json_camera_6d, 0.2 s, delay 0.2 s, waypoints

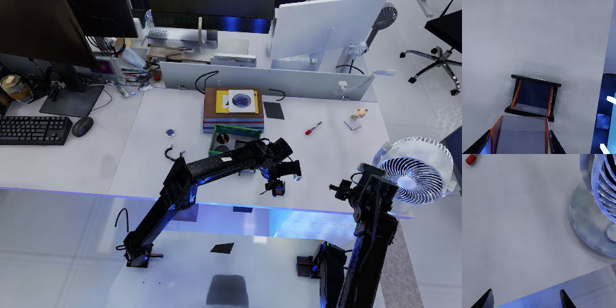R 385 111 792, 27 -18 95, 91 36 -19, 44. L 166 99 943, 35 43 83, 4 88 -47, 38. Camera 932, 2 -52 -85
{"right": {"position": [0.385, 0.111, 0.792], "rotation": [0.305, -0.916, -0.259, 0.913, 0.359, -0.192], "gripper": 0.044}, "left": {"position": [0.166, 0.099, 0.943], "rotation": [0.934, -0.200, -0.295, 0.038, 0.880, -0.474], "gripper": 0.038}}

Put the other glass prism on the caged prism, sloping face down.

{"right": {"position": [0.385, 0.111, 0.793], "rotation": [0.308, -0.914, -0.264, 0.911, 0.363, -0.194], "gripper": 0.044}, "left": {"position": [0.188, 0.104, 0.945], "rotation": [0.945, -0.087, -0.315, -0.093, 0.854, -0.512], "gripper": 0.027}}
